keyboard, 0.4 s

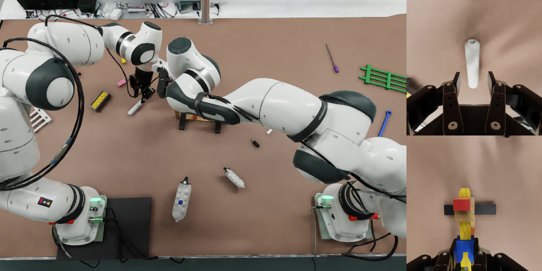R -68 906 474, 0 100 0, 10 0 100, 25. L -300 1003 552, -32 87 -39, 76 -1 -65, 44. Camera 1055, 0 94 34, 100 0 0

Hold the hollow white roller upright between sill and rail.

R> d8 s1 k1 x25 L> x1
